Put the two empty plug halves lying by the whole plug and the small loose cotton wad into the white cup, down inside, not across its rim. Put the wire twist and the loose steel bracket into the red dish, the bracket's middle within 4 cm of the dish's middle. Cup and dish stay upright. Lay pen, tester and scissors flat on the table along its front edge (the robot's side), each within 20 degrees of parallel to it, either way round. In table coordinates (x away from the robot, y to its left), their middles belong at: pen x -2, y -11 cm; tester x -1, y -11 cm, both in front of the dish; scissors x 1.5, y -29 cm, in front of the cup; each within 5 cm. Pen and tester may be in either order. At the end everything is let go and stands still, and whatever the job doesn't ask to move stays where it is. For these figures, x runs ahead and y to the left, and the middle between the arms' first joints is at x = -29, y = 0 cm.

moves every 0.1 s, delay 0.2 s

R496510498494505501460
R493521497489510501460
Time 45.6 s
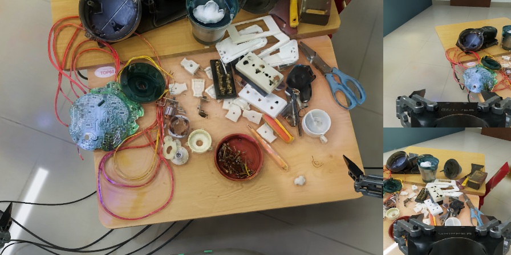C574 R582707302469558575592500538104e591668155 L416707279508559581599503487104e450670137

R487521498488511502460e555469506
R486520498488512502461e599443518
R486532489483512501473e601445534
R484537486481513501486e580467548
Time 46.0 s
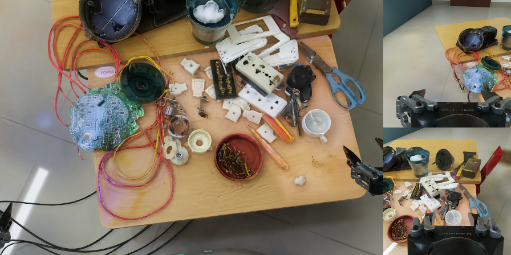C574 R580713303478566572597506524056e599666158 L416707279508559581599503487104e450670137

R485537486480513501500e557490554
R486533489482512501500e535511552
R486526495486511501500
R488523498487511501500
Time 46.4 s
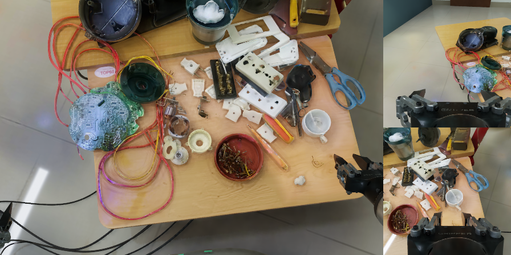C574 R576725299488581557599512503036e625657173 L416707279508559581599503487104e450670137

R488523500488512502500e498532539
R490523501488512502500e496529539
R490524499487511501500
R490523500488511501500
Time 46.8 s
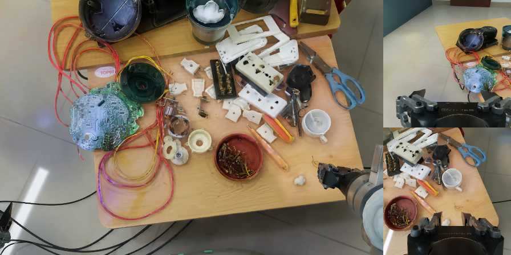C574 R572736296496591541598512483036e626669189 L416707279508559581599503487104e450670137

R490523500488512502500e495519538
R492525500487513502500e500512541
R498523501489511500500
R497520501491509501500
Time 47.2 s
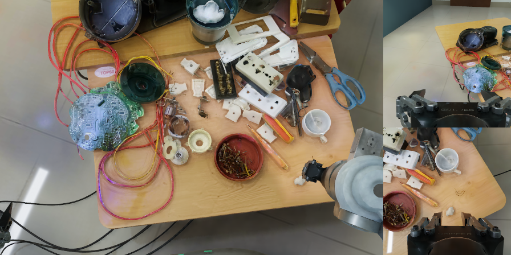C574 R567746294499597523593510464036e622679204 L416707279508559581599503487104e450670137

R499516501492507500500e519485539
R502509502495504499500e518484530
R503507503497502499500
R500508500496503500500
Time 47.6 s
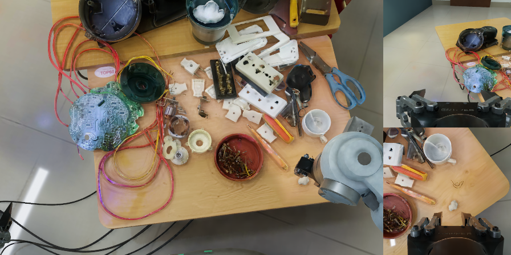C574 R566753294500600510587505452036e626678218 L416707279508559581599503487104e450670137

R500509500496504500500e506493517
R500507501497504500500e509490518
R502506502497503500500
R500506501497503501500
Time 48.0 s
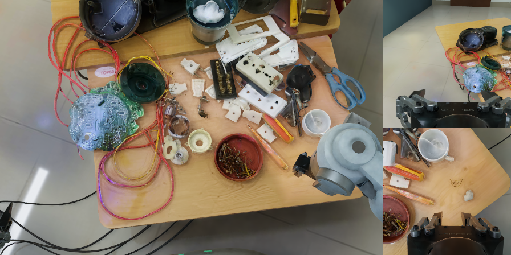C574 R566757293500600504585502447036e628675224 L416707279508559581599503487104e450670137

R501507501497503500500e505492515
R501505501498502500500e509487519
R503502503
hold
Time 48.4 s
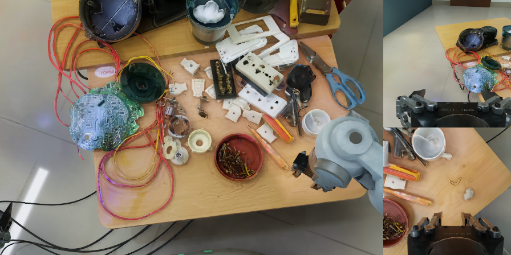C574 R565759293499600500583501444036e629673229 L416707279508559581599503487104e450670137

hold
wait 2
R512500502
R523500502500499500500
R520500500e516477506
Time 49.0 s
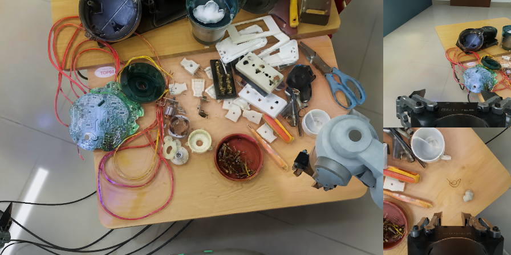C574 R566759294499600500583501444036e631671231 L416707279508559581599503487104e450670137

R516503499e514477509
R517504501499498499500
R518504501
R509502501
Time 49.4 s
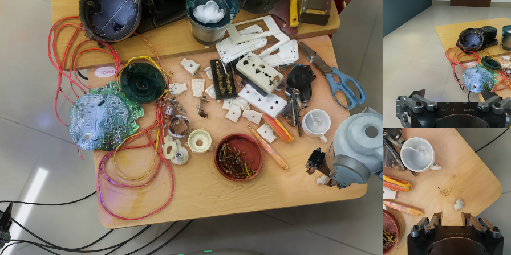C574 R574760295499600500583501445036e636663232 L416707279508559581599503487104e450670137

R504506499e505490505
R501509498e504492506
R502508499
R501507500
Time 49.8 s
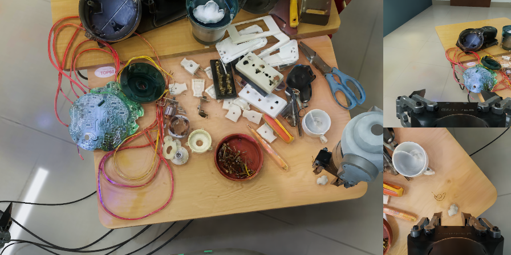C574 R577762295499600499584500445036e638660233 L416707279508559581599503487104e450670137

R500507499
R500507499
R499507499e501496505
R499506498e502494506
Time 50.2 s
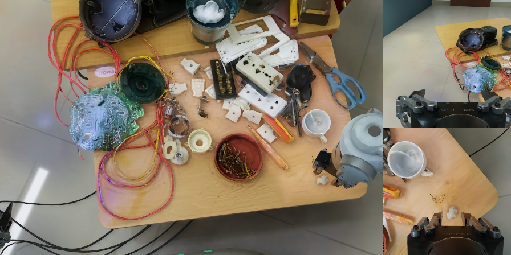C574 R578764295500600499584500445036e638660234 L416707279508559581599503487104e450670137

R502502500
hold
hold
hold
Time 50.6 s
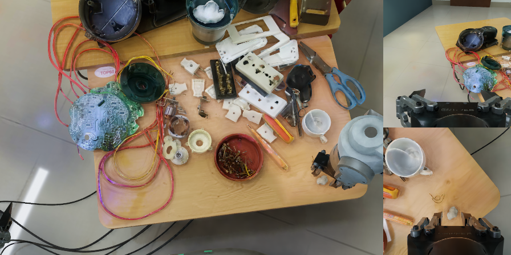C574 R577766295500600499584500446036e638659236 L416707279508559581599503487104e450670137

hold
R500500500500500500472
R500500500500500500472
R500500500500500500481
R500500500500500500495
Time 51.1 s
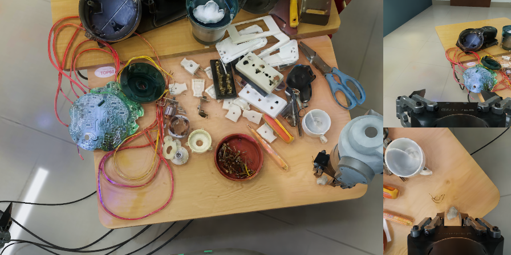C574 R577766295500600499584500446020e638659236 L416707279508559581599503487104e450670137

R500500500500500500495
R500500500500500500495
R500488500
R500475500
R499466507501492500490
R498463511501484500490
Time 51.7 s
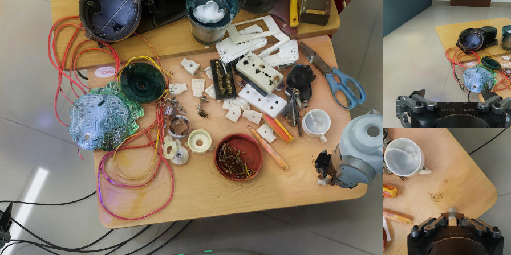C574 R578763294500600498584499445013e639657236 L416707279508559581599503487104e450670137

R497471523501483500490
R496481532501483501490
R498491523501490501490e498494518
R500497524501491500490e497494521
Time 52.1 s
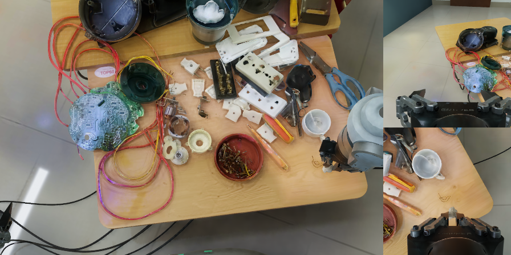C574 R577751301500600499593500464013e640653240 L416707279508559581599503487104e450670137

R500500530500486499490
R499500525500490499490
R500501525500490499490
R498502531500486500490e494486531
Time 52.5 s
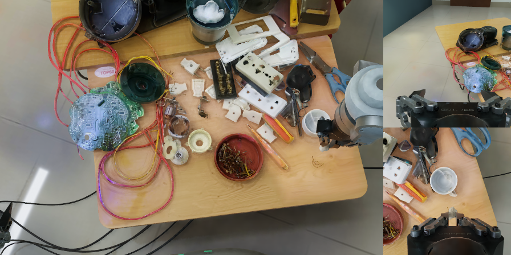C574 R576749311499600499598500480013e638653248 L416707279508559581599503487104e450670137

R499501525501491500490e498477530
R506508522501490498504
R501516519500487499500
R506513519500489498490
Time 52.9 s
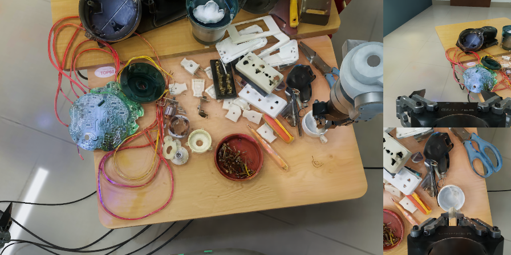C574 R574751321499600499600501496013e635648258 L416707279508559581599503487104e450670137

R507512511500495498490e491479523
R504514503500499498504
R501514499
R499512499
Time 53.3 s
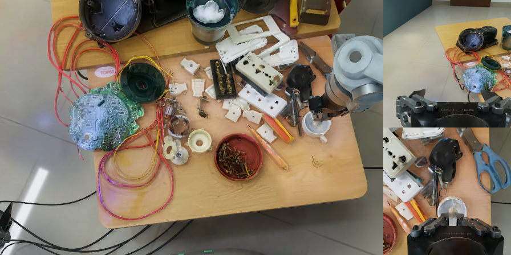C574 R575756326500600499600500507012e632636270 L416707279508559581599503487104e450670137

R501511498e496495508
R500507498e496491509
R501503501
R499504501
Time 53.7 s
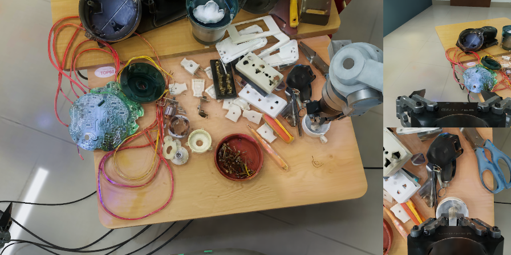C574 R575761326500600499600500507012e630637272 L416707279508559581599503487104e450670137

R499506500
R499508499e495494508
R500508498e495492509
R501502501
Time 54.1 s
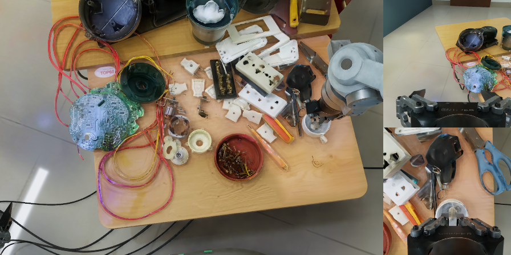C574 R575763326500600499600500507012e630635274 L416707279508559581599503487104e450670137

hold
hold
hold
hold
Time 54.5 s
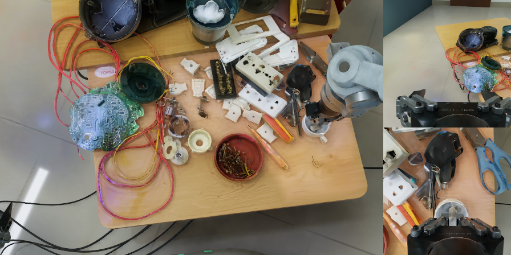C574 R575764326500600499600500507012e628634276 L416707279508559581599503487104e450670137

hold
hold
hold
hold
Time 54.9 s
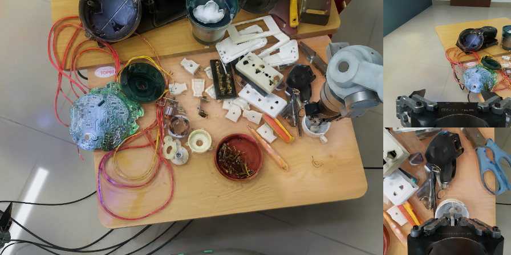C574 R575764326500600499600500508007e628634276 L416707279508559581599503487104e450670137

hold
R500500500500500500516
R500500500500500500516
R500500500500500500512
hold
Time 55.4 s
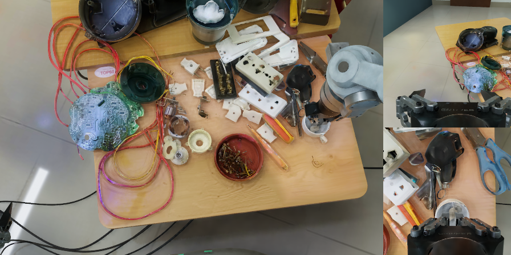C574 R575764326500600499600500508015e628634276 L416707279508559581599503487104e450670137

hold
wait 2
R500491500
R500482500
R500477501
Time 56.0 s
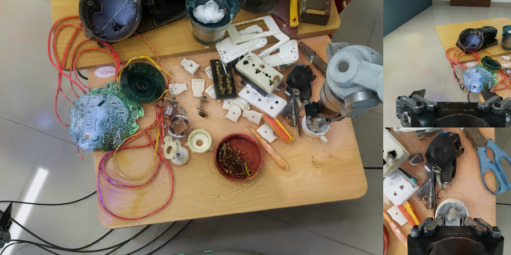C574 R575763326500600499600500507022e629633276 L416707279508559581599503487104e450670137

R499477500
R490482493500492501500e502484501
R481487487500485501500e498484505
R476493481500483500500
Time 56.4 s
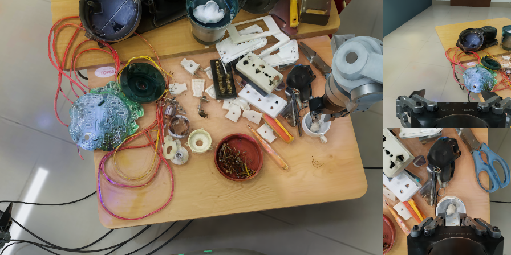C574 R575755326500600499600500509022e630630274 L416707279508559581599503487104e450670137

R474497480500483500500
R473499478499483501500
R474499479499484501500e490490513
R485499487500490500500e491487512
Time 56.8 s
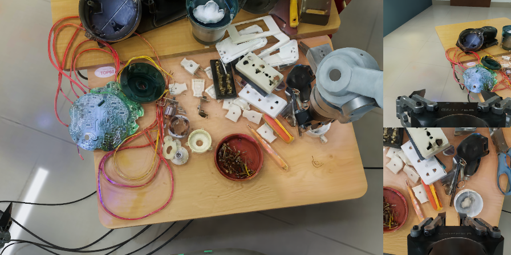C574 R566753319500600500595500532022e629626277 L416707279508559581599503487104e450670137

R488500490500491500500
R487501490500490500500
R484501487500490500500
R490501490500494500500e488486513
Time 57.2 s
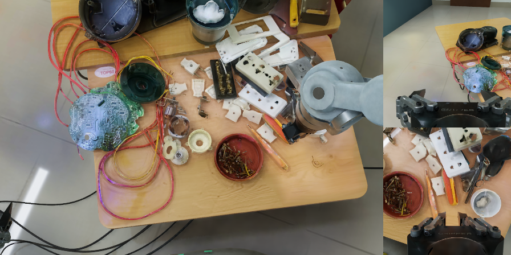C574 R559753314500600500588500547022e625623281 L416707279508559581599503487104e450670137

R493504491499495500500e486483515
R496504497500494500500
R496505496500495500500
R497505496500496500500e487490511
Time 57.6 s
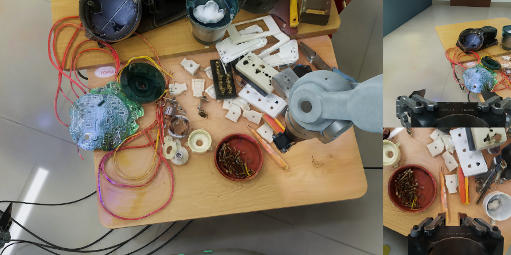C574 R555754310500600499583500556022e621620286 L416707279508559581599503487104e450670137

R496505494499496500500e484486514
R498503498500496499500
R497503498500496500500
R497503498500497500500e486489510
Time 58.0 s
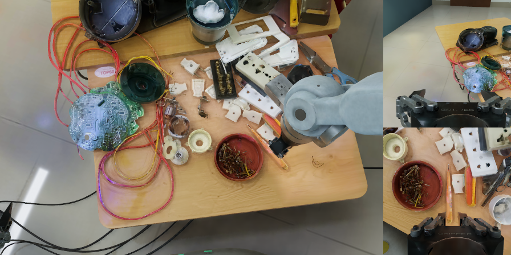C574 R553755309500600499579500561022e616616290 L416707279508559581599503487104e450670137

R499503497e487489509
hold
hold
hold
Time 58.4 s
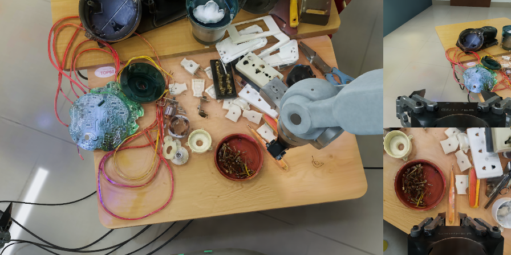C574 R552756308501600499577500564022e612614292 L416707279508559581599503487104e450670137

hold
R501508499
R502515498
R504517495
R503510496e486493509
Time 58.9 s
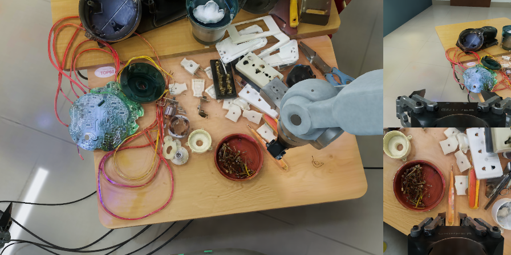C574 R552758308500600500577500563022e612614293 L416707279508559581599503487104e450670137

R501508498e482490511
R502507502
R502509500
R501508499
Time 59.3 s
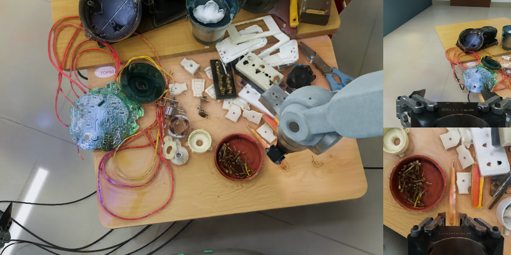C574 R553762307500600499577500563022e607614296 L416707279508559581599503487104e450670137

R501507498e488497507
R501507499e486495508
R502506501
R501505501
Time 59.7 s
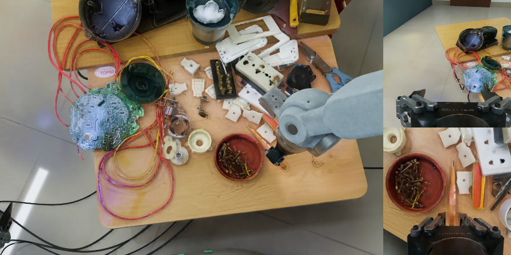C574 R553765307500600499577501563022e604615297 L416707279508559581599503487104e450670137

R500504499
R500502498
hold
hold
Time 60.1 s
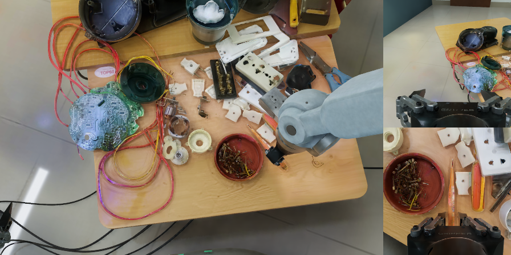C574 R553767307501600499577500563022e602615299 L416707279508559581599503487104e450670137

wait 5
R500500500500499500477
R500500500500499500477
R500500500500500500487
R501500500500500500488
